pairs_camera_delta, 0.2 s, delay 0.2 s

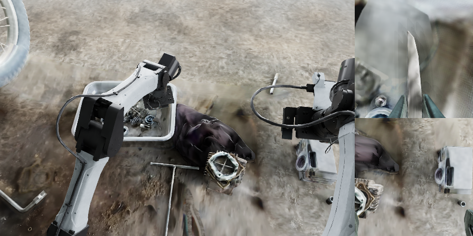R 298 27 627, 4 16 99, 99 10 -6, 98. L -72 -44 998, -6 33 94, 97 -20 14, 17. Camera 830, 0 -58 -81

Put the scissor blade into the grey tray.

R: position x=+0 y=+0 z=+0 rotation rx=+0.1 ry=+0.0 rz=+0.0 | L: position x=+4 y=+8 z=+9 rotation rx=-0.2 ry=+0.0 rz=+0.7 grip=-8
